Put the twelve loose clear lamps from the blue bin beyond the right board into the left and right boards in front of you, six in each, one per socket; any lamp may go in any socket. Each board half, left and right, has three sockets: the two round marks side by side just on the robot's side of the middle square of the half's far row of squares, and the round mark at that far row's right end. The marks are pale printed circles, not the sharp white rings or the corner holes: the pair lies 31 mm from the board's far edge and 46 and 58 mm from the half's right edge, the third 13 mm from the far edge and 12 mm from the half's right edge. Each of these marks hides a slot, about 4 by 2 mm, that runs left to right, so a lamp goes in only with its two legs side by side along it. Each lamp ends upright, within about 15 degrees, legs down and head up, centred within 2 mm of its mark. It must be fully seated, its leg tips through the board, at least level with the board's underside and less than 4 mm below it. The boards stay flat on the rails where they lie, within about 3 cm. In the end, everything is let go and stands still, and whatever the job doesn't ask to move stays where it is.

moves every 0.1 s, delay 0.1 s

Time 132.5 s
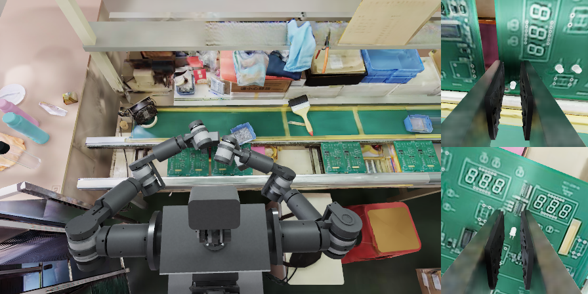C568 R531800352525597509537499407011e569745315 L487800366509599510401510495011e426736320

hold
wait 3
R500498500 L500499500
R500497500 L500497500
R500491500501502502500 L501495499
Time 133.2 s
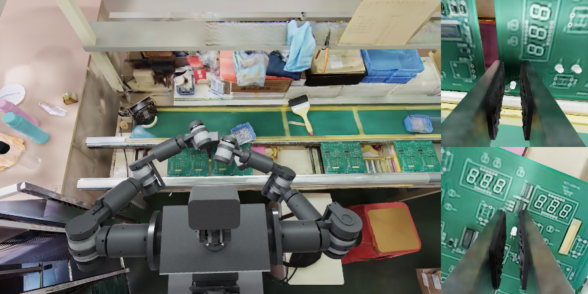C568 R531799352524597509537500407009e569745315 L487800366509599510401510495011e426736320

R499486500501505503500 L501493499
R499490500502518509500e514500506 L499490499499496497500
R500495500504531515500e523509502 L496489499498493495500
R501499500503538518500 L483489495493483491500
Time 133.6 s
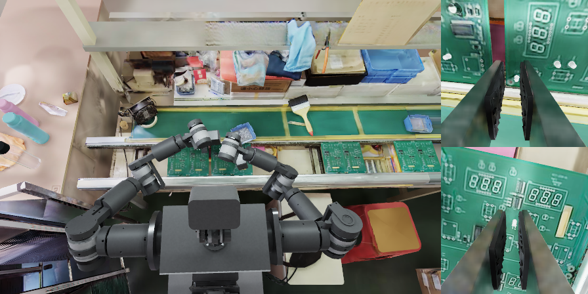C568 R530795351514599507510506401009e573746315 L487796366512599510401513490011e422738320

R501501499500541520500 L471489492488474487500
R500501500497542520500 L462489490485470485500
R500501500495543520500 L459489489483468484500e449524492
R500501499492542520500e522518488 L459489488480468486500e452519490
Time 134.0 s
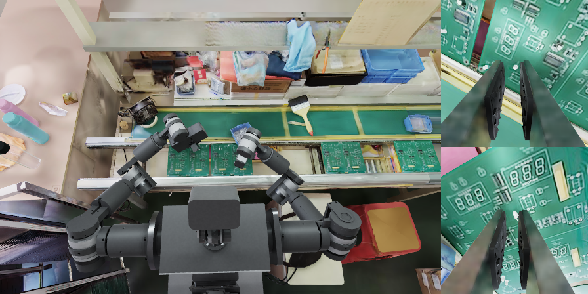C568 R530795351487599504448496415009e581755311 L473790361533595499420527446011e408746317

R500501499489542519500e523517488 L458488488478469487500
R501501500486541518500 L461489489477471488500
R500501499483540519500 L462491490476472489500
R500500499480539519500 L474495492482480492500
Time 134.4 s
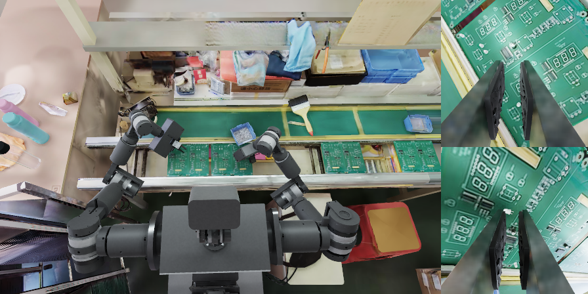C568 R530795351461592500414464465009e587763305 L457786356553584488458514410011e395753312

R500500499478538518500e509514483 L484500495487487495500
R499500499476536517500e510512486 L494502497493493497500
R500500500474534517500 L498503499497497499500
R500499500471532517500
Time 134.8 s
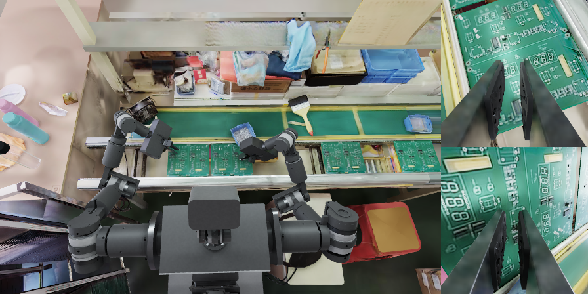C568 R530794351439579497424442531009e590768298 L453786355559580485470505405011e391755309

R500500499469531517500
R499500499466529516500e506508489
R499499499464527517500e508507490
R501499500464524516500
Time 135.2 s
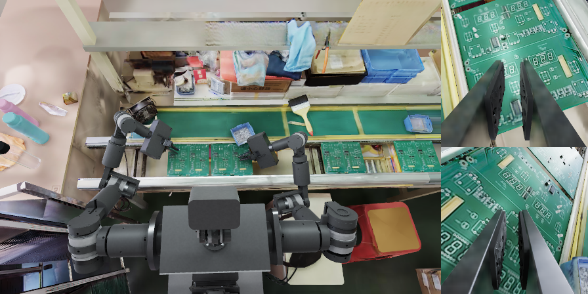C568 R529794351420559493463460584009e590772294 L453786355559580485470504405011e391755309

R500500500464522515500
R500501500471515511500
R500503500479510508500e508502497
R500504500489505504500e511502497
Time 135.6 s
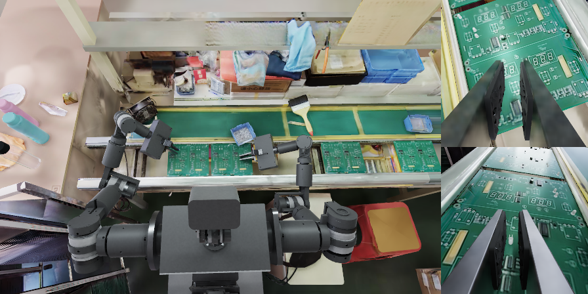C568 R529794351409542492490498599009e591773291 L453786355559580485470504405011e391755309

R501506499497501501500
R501503500
hold
hold
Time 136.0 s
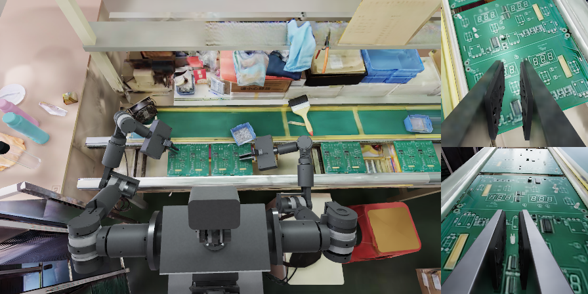C568 R529796351409541491491501600009e593773291 L453786355559580485470504405011e391755309

hold
R500501500
R500503500
R500506500
R500508500
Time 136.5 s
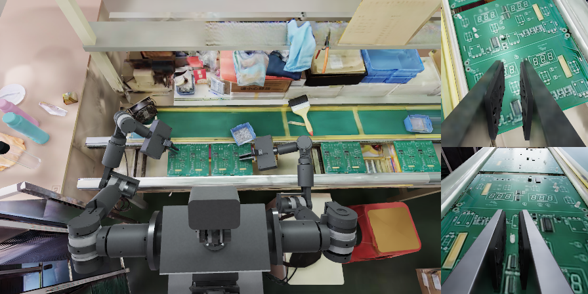C568 R529797351409541491491500600009e593773291 L453786355559580485470504405011e391755309

R500505500e507501498
Re506500499
hold
hold
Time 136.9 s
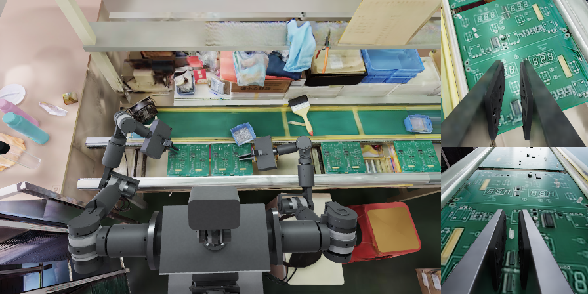C568 R529798351409541492491500600009e594774291 L453786355559580485470504405011e391755309

hold
R500500500500500500495
R500500500500500500495
hold
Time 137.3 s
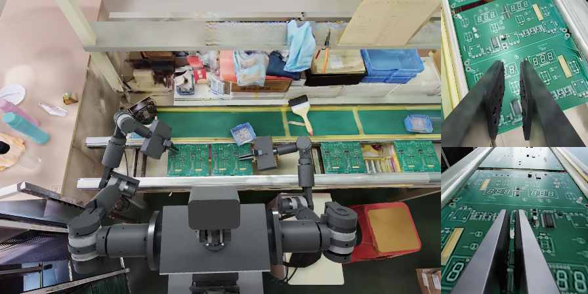C568 R529798351409541492491500600003e594774291 L453786355559580485470504405011e391755309

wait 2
R501499499
R501498499502500499500
R501495500509496497500
R501493500516493496500
R501491502529487495500
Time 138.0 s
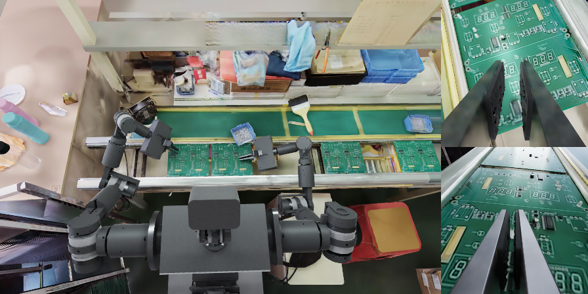C568 R529796351411544492486488598003e595773291 L453786355559580485470504405011e391755309

R500491504539481493500e511496505
R499492505542477492500e512494508
R499492505542475492500
R499491506542474491500
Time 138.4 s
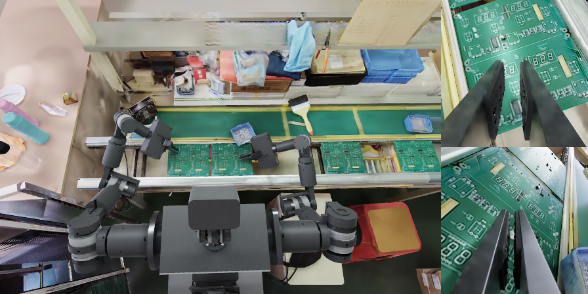C568 R529793352417556494454438564003e598771294 L453786355559580485470504405011e391755309

R499492506541472491500
R500493507538471488500
R500494508536472486500
R500499509525480479500
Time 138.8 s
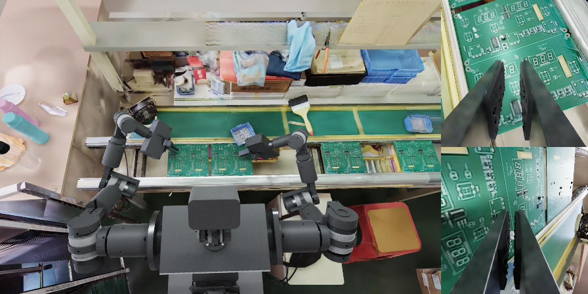C568 R529790355429570498430429496003e599767300 L453786355559580485470504405011e391755309

R501504510516489472500
R501507511508500470500
R502510511502510471500
R501510510501512472500
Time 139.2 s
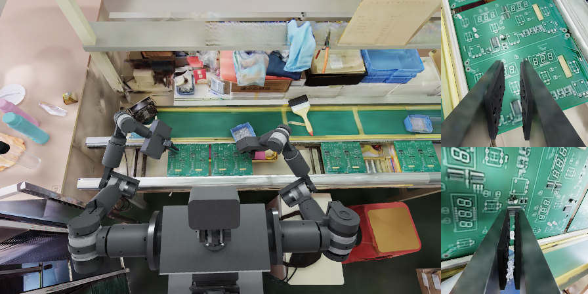C568 R530793359464593508407465487003e592759309 L453786355559580485470504405011e391755309

R501510510502513473500
R499508509503507479500
R498506507503501484500e483481511
R499505504502500492500e497488508
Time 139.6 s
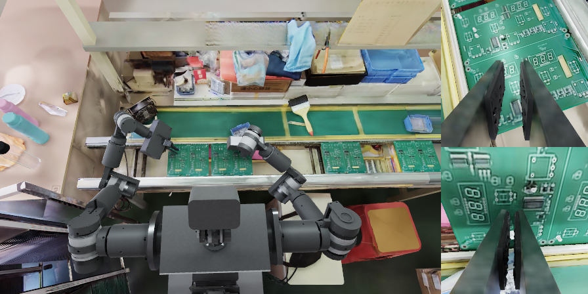C568 R530797363497599514400497497003e581752314 L453786355559580485470504405011e391755309

R499504502
R501503500
R500501500
hold
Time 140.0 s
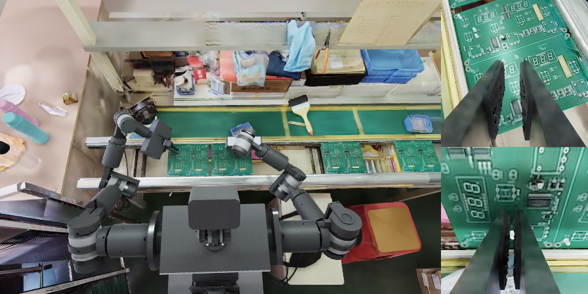C568 R530798363498599515400499497003e581749316 L453786355559580485470504405011e391755309

hold
R500502500
R499504500
R499503500
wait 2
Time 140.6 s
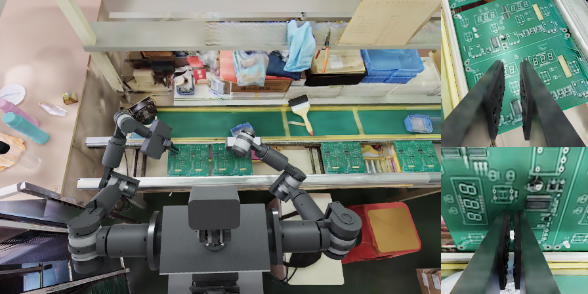C568 R529799363498599515400498497003e581750316 L453786355559580485470504405011e391755309

hold
R501501500
R501502500
hold
hold
hold
hold
R499500500
R499500499
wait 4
R500499500500500500507
R500500500500500500507
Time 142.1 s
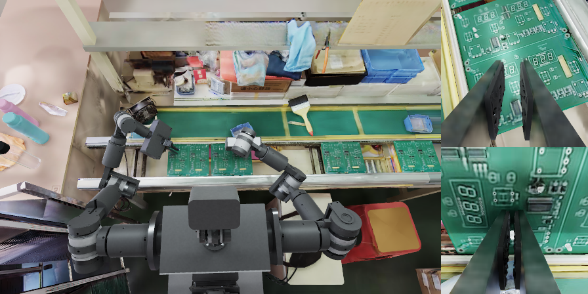C568 R529800363498599515400499497005e581750315 L453786355559580485470504405011e391755309

R500500500500500500505
hold
hold
hold
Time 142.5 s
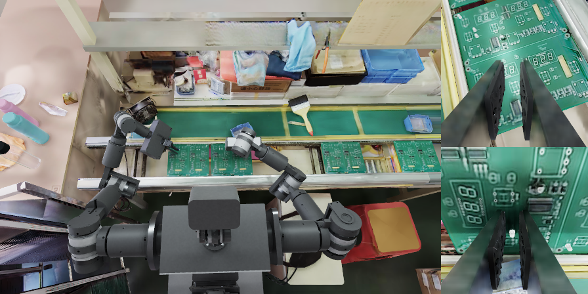C568 R529800363498599515400499497010e581750316 L453786355559580485470504405011e391755309

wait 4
R499498500
R499497499
R499494499
R499492499
R499486495499507504500e506495505
R499480492499513507500e509497504
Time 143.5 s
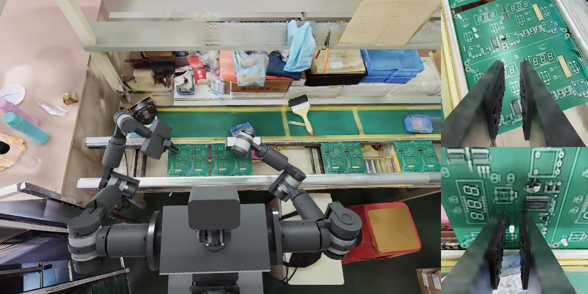C568 R528796362496599514400496502010e581749316 L453786355559580485470504405011e391755309

R501470491496524513500
R500462490493534519500
R501476508490539522490
R502493527487540523490
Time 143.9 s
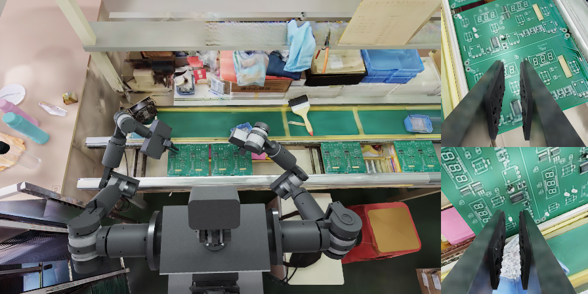C568 R528783361477597511415475547000e584750317 L453786355559580485470504405011e391755309

R504502537484540522500
R503505540482539522500e514497505
R503507541479538521508e514491509
R504508541477536520508
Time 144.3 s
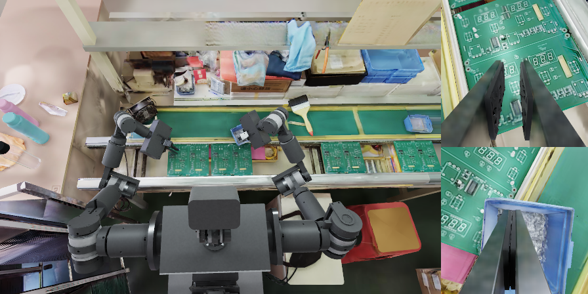C568 R529786377453588505467477591001e588750318 L453786355559580485470504405011e391755309

R502509530481527516507
R501511520485519512500
R500509510492510506500
R500505503498503501500
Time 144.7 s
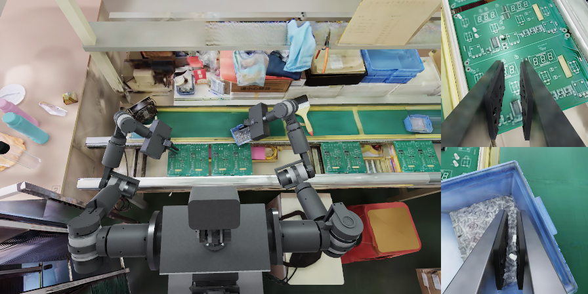C568 R530790386440580503499496600005e590746321 L453786355559580485470504405011e391755309

R500503500
Re505498501
Re505498501
hold
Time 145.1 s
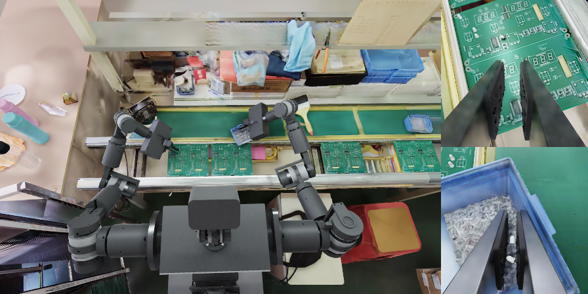C568 R530791386440580503499496600005e591746321 L453786355559580485470504405011e391755309

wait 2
R501501500
R502503500
R501505500
R500507500
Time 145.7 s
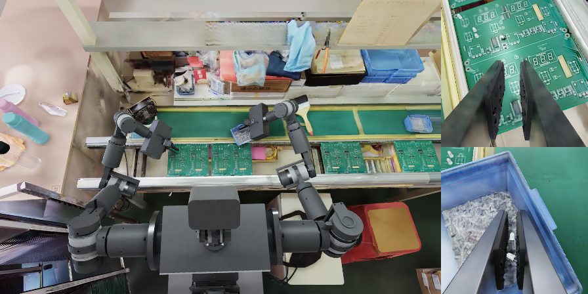C568 R530791387440580503500496600005e591746321 L453786355559580485470504405011e391755309

R500505500
hold
hold
hold
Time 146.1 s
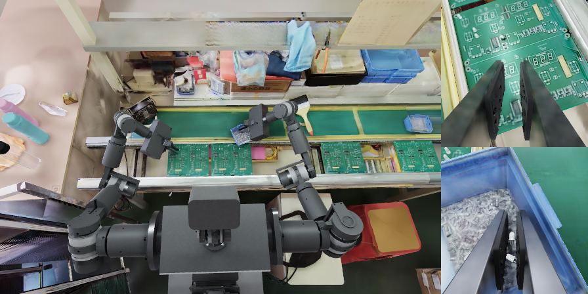C568 R530793387440580503500496600005e591747320 L453786355559580485470504405011e391755309

hold
R499501499
hold
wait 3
R500500500500500500495
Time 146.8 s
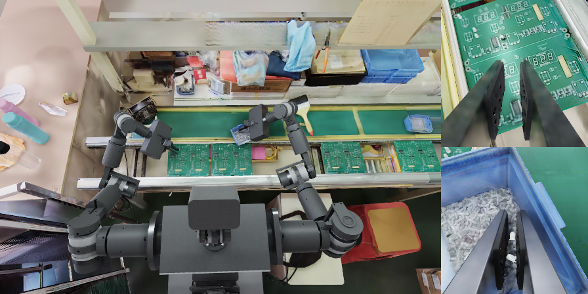C568 R530793386440580503500496600005e591747320 L453786355559580485470504405011e391755309

R500500500500500500495
hold
hold
hold
R500500500500500500508
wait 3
R500498500
R500496499
R500486497
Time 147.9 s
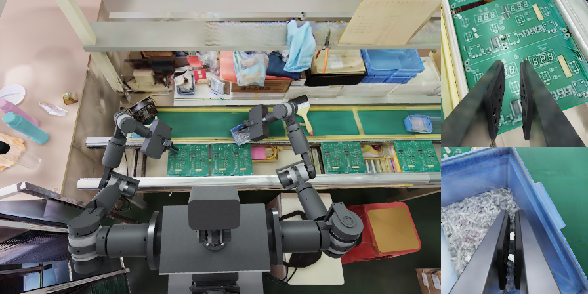C568 R530793386440580503499496600003e591747320 L453786355559580485470504405011e391755309

R500476495500500501500
R486470485499499503500
R472468476499499503500
R458488471499499503500
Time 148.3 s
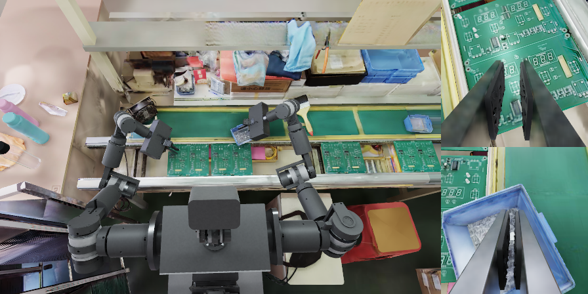C568 R524781380437578502499497600003e590749319 L453786355559580485470504405011e391755309

R450509470499499504500e487519484
R446518468499499504500e487520482
R447518469499499504500
R447518469499499504500
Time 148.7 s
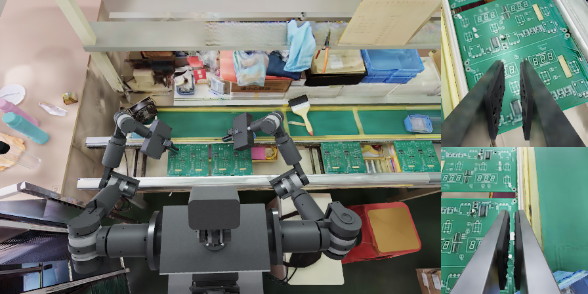C568 R503786367433574500498499600003e583755312 L453786355559580485470504405011e391755309

R447518469499499504500
R447518469499499503500e486509486
R448517469499499503500e489505489
R469512481
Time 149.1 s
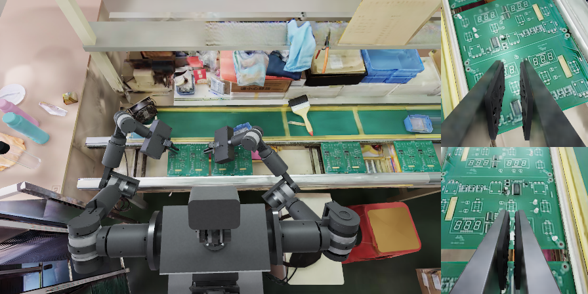C568 R481793354430571498497500600003e576760306 L453786355559580485470504405011e391755309

R487505492
R494503497
R494503497500500501500e510497507
R494503497e514495509
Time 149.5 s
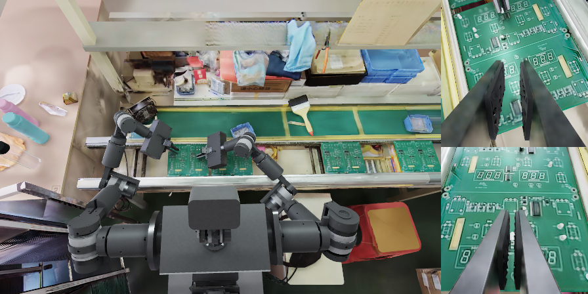C568 R476795350429570497497501600003e575760304 L453786355559580485470504405011e391755309

R496504498
R494503496
R494503496500500501500
R496503498e508495507
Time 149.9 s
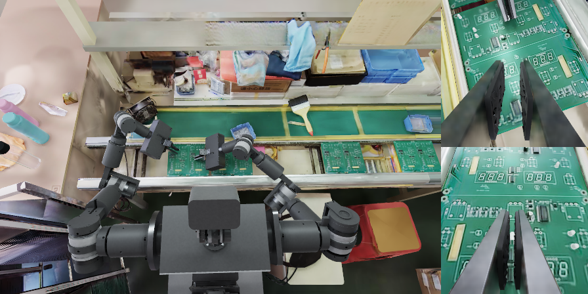C568 R475797349428570498497500600003e578759306 L453786355559580485470504405011e391755309

R499504499e512493510
R502503501
hold
hold
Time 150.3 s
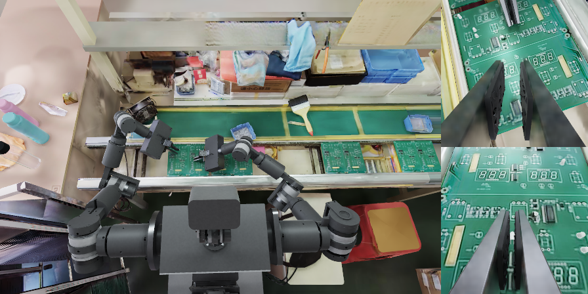C568 R474798349428570498497500600003e580758308 L453786355559580485470504405011e391755309

hold
R500500500500500500514
R500500500500500500509
hold
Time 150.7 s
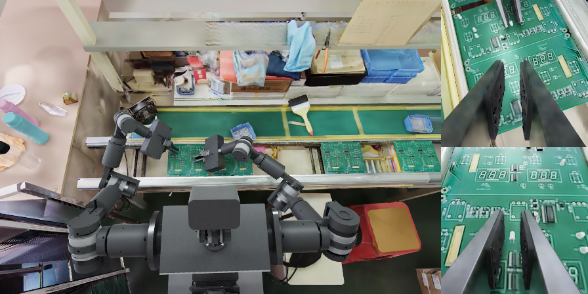C568 R474798349428570498497500600014e580758308 L453786355559580485470504405011e391755309

hold
hold
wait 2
R499498500 L501499500
R500497500 L500498500500500499500
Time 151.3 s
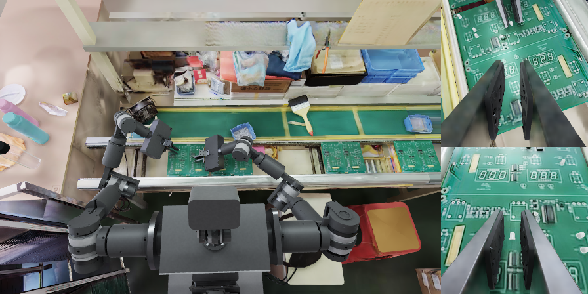C568 R474798349428570498497500600012e580758308 L453786355559580485470504405011e391756308

R503490502499501499500 L507499498500496494500
R506484503e508491511 L514500497499493491500
R526483512500505497500e521493511 L527508492497490485500
R546485521499509495500 L539515489495487480500
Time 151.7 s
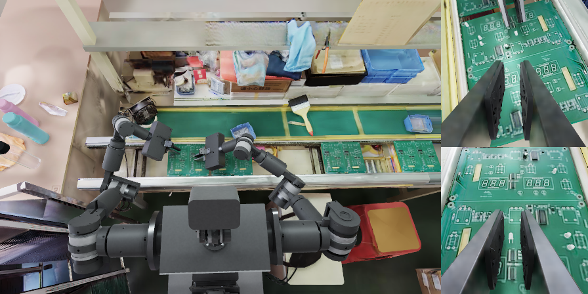C568 R479792351429571499501502600012e585756311 L459786354570571491480507402011e394762301

R556486526499511495500 L543519487493486479500
R558486527499511496500 L543519487493487478500
R560486527499511496500e522503498 L531516491494491482500
R560485527500511496500e515504497 L519512494495494487500
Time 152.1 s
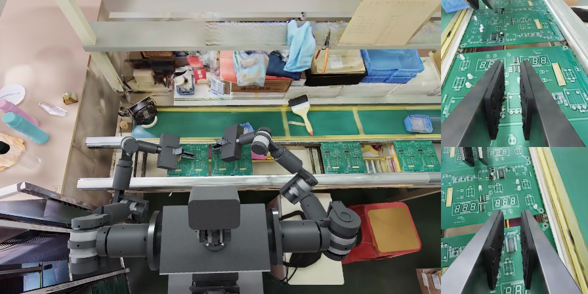C568 R503786363435575510517502598012e597755313 L475794349589546500499501400011e400773286

R559486526500511496500 L509507497497497493500e496505489
R559486527499511496500 L502506498e489502496
R556497526499513496500e511504496 L499503500
R553509524500514497500e505512488
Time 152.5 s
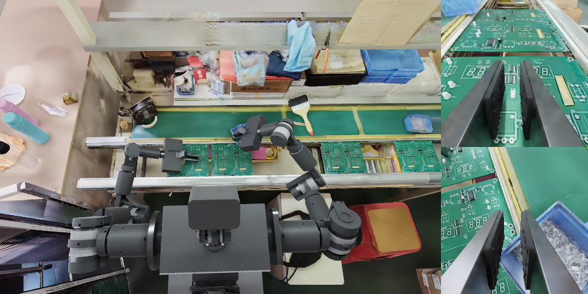C568 R527781375442579520534501594012e603756312 L478796349592540501502499400011e401775282

R529512512500508499500
R509510504
R501508500500501499500
R501508500e483510493 Le492500500
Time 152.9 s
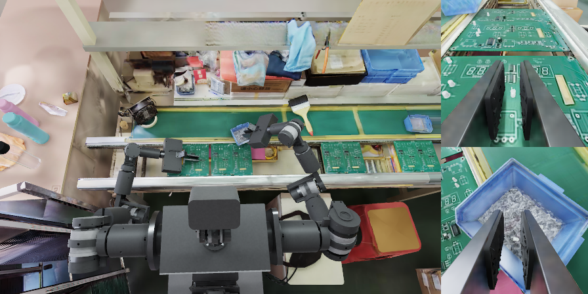C568 R534785378445580524541501591012e603759309 L478796349592540501502499400011e400775282

R501508500e480512492 Le491500500
R499509499500501500500
R500508500500502500500
R500508500
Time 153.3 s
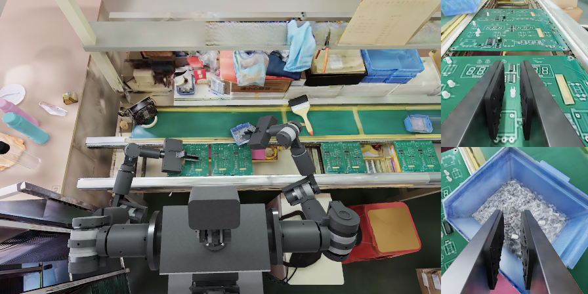C568 R535789378446580525543500590012e599762306 L478796349592540501502499400011e398775282

R500507500e487506494
R500505500e484506494
R499503499
hold
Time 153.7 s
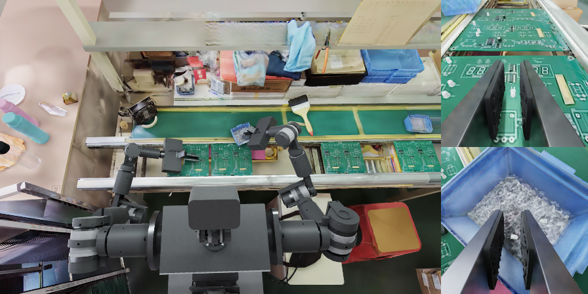C568 R535790379446580526543500590012e596764305 L478796349592540501502499400011e398775282

hold
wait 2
R500502500 L499501500
R500503501 L497503500
R500505501 L498505500
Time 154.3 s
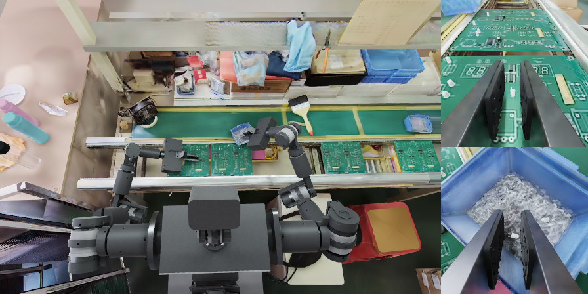C568 R535791379446580525543501590012e595764304 L477796349592540501502499400011e398775282

R500507501 L499507500
R500505500e493503496 L500505500
Re493502497
hold
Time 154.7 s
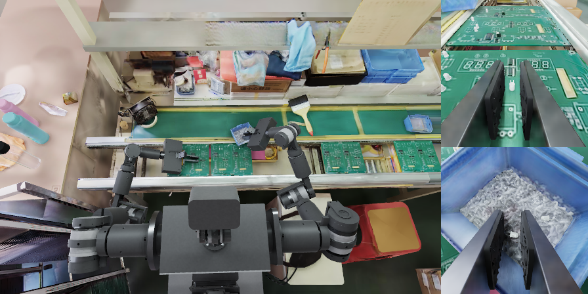C568 R535793379446580526543500590012e595765303 L477798349592540501502499400011e398775282

hold
hold
R500500500500501500495
R500500500500501500495
R500500500500500500495
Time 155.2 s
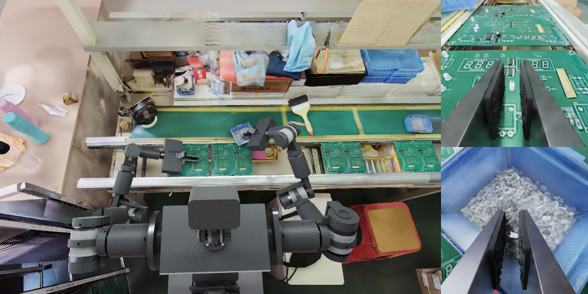C568 R535793379446580526544500590009e594765303 L477798349592540501502499400011e398775282

R500500500500500500495
R500500500500500500495
R500500500500500500508
hold
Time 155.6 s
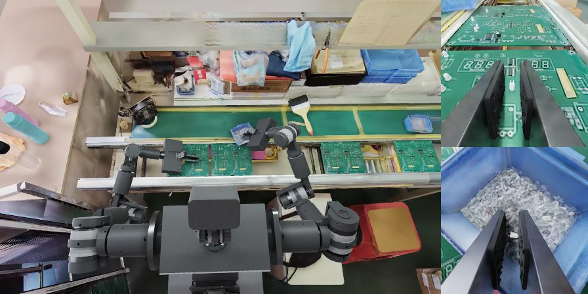C568 R535793379446580526544500590009e594765303 L477798349592540501502499400011e398775282

hold
hold
L500499500500500500495
L500500500500500500495
L500500500500500500496
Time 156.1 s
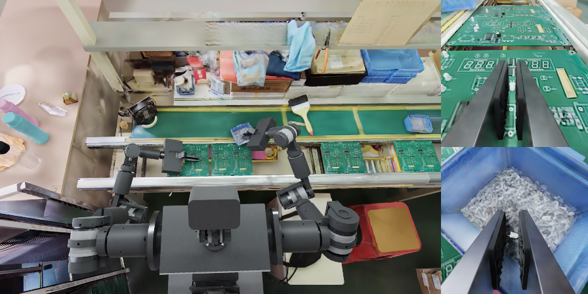C568 R535793379446580526544500590009e594765303 L477798349592540501502499400003e398775282

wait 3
L500500500501500500508
R500499500501499499500 L500499500
R500497500 L500498500501500501500
R500490500504492497500 L499495501509504504500
